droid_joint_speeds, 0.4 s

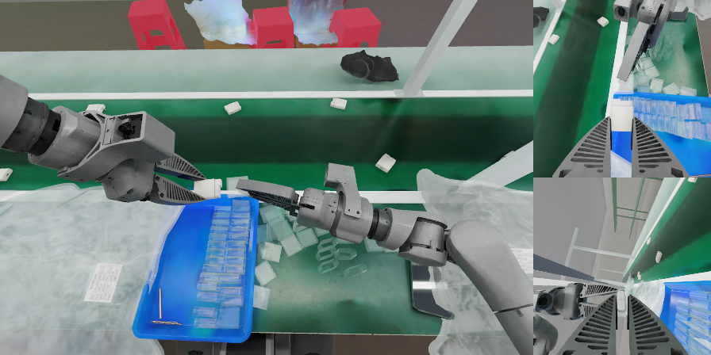R joints -60 -46 -31 -79 113 -57 28, 539 -3 185, 28 96 1, 17 -4 -99, 17. L joints -21 60 100 -117 -49 50 -44, 531 89 194, 21 -40 -89, -98 -11 -18, 35. Camera 317 -57 585, 52 2 -85, 2 -100 -2

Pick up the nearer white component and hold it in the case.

[0.00, 0.00, 0.00, 0.00, 0.00, 0.00, 0.00, 0.89, 0.01, -0.05, -0.02, 0.01, -0.04, 0.04, 0.05, 0.75]
